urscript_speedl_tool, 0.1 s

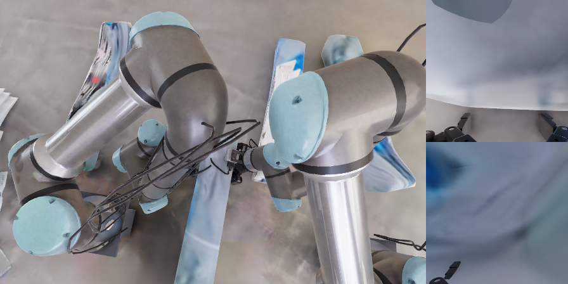R 38 932 177, -42 90 8, 19 0 98, 88. L -66 930 196, 39 92 -7, -19 0 -98, 87. Camera 937, -2 96 28, 100 2 0

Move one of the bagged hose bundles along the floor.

speedl(in_tool([0.005, 0.000, -0.003, 0.00, 0.00, 0.00]), a=5) # right
rq_move(0) # right
speedl(in_tool([0.000, 0.000, 0.000, 0.00, 0.00, 0.00]), a=5) # left
rq_move(0) # left
